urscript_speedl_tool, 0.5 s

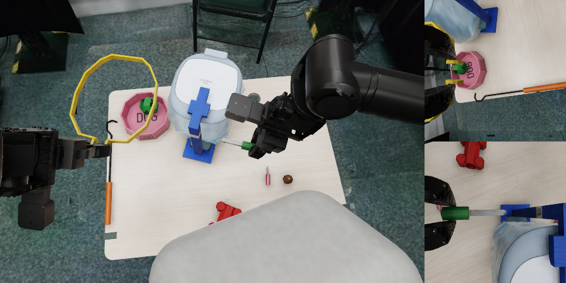R 112 705 218, -20 98 5, 27 0 96, 22. L -280 618 192, 6 93 36, -99 1 15, 40. Camera 914, 0 95 31, 100 0 0

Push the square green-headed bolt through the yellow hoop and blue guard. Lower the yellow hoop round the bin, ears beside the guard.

speedl(in_tool([0.001, 0.000, 0.000, 0.00, 0.00, 0.00]), a=5) # right
rq_move(255) # right
speedl(in_tool([-0.091, -0.108, -0.004, 0.03, -0.01, 0.08]), a=5) # left
rq_move(255) # left
